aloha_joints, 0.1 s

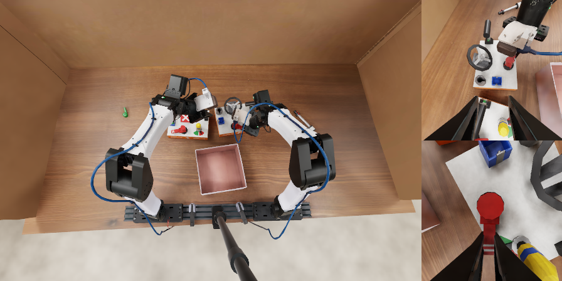R joints 11 109 70 -39 -17 -58, 363 -131 59, 13 33 -94, 94 -34 1, 13. L joints -17 104 81 -37 36 54, 393 33 183, 22 -69 -69, -97 -22 -9, 39. Camera 31 33 899, 31 -1 -95, -2 -100 0
[-0.289, 1.817, 1.414, -0.643, 0.633, 0.936, 0.41, 0.187, 1.902, 1.219, -0.689, -0.300, -1.017, 0.14]

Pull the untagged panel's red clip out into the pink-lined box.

[-0.289, 1.817, 1.414, -0.643, 0.633, 0.936, 0.42, 0.133, 1.853, 1.159, -0.699, -0.300, -1.065, 0.00]
